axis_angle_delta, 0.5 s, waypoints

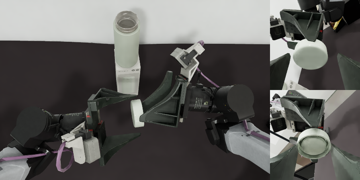R 232 -40 249, 0 99 14, 62 11 -77, 59. L 218 -17 248, 3 -99 15, -77 -12 -62, 87. Camera 5 -3 849, 42 -3 -91, -1 -100 3

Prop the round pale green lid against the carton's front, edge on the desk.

right position: 0.0 0.0 -0.1; rotation: -0.39 -0.02 0.92 0.1; gripper: 1.8
left position: 0.2 -0.3 0.5; rotation: -0.42 -0.91 0.02 0.9; gripper: 8.3
